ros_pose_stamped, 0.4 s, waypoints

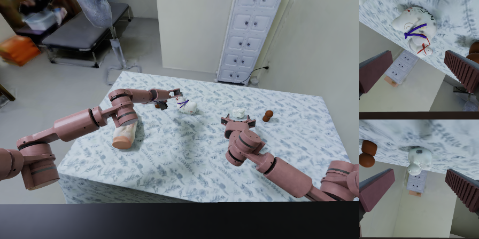R 565 -278 65, 84 -33 -43, 27 94 -19, 78. L 639 21 117, 61 -49 -62, 12 83 -54, 81. Base. Head 0 52. Camera 60 0 683, 62 0 -79, -1 -100 0
right_pose: {position: {x: 0.5646, y: -0.2778, z: 0.0651}, orientation: {x: 0.068, y: 0.842, z: -0.156, w: 0.511}}
right_gripper: {position: 0.0780}
left_pose: {position: {x: 0.6389, y: 0.0209, z: 0.1171}, orientation: {x: -0.038, y: 0.900, z: -0.287, w: 0.326}}
left_gripper: {position: 0.0805}
base: {forward: 0.0000, left: 0.0000, turn_left: 0.000}
head: {pan: 0.000, tilt: 0.906}

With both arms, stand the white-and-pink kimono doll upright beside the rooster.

right_pose: {position: {x: 0.5640, y: -0.2796, z: 0.0469}, orientation: {x: 0.064, y: 0.843, z: -0.160, w: 0.509}}
right_gripper: {position: 0.0788}
left_pose: {position: {x: 0.6391, y: 0.0219, z: 0.1013}, orientation: {x: -0.040, y: 0.901, z: -0.286, w: 0.324}}
left_gripper: {position: 0.0814}
